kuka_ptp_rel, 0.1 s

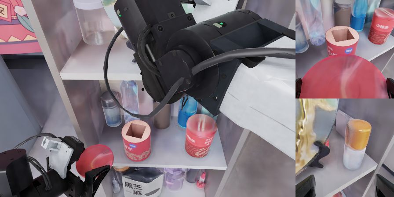R joints 39 94 100 -52 67 38, 388 -103 434, 79 -54 -28, -54 -84 9, 66. L joints 11 75 17 30 42 16, 324 169 168, 77 -53 -35, -54 -84 6, 90. Camera 53 2 625, 74 6 -67, 6 -100 -3

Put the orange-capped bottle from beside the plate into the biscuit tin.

R: PTP_REL {A1 -0.14, A2 1.39, A3 2.57, A4 -2.48, A5 0.66, A6 1.43}
R: GRIP(66.5)
L: GRIP(79.8)
